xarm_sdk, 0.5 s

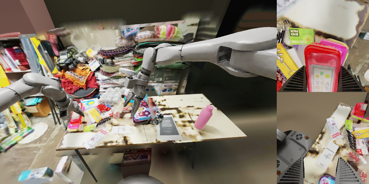R 486 84 224, -25 38 -89, 84 54 0, 83. L 542 481 79, 24 10 -97, -36 93 0, 82. Base. Camera 54 26 684, 80 0 -60, 0 -100 1
right.set_servo_cartesian([486.4, 83.6, 224.5, 179.9, -27.2, 122.9])
right.set_gripper_position(591)
left.set_servo_cartesian([542.3, 480.9, 79.0, 179.7, 14.9, -158.9])
left.set_gripper_position(580)
base.move(0.0, 0.0, 0.0)

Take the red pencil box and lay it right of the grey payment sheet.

right.set_servo_cartesian([486.6, 83.5, 224.4, 179.9, -27.2, 122.8])
right.set_gripper_position(601)
left.set_servo_cartesian([534.4, 460.5, 122.0, 179.7, 14.7, -159.2])
left.set_gripper_position(515)
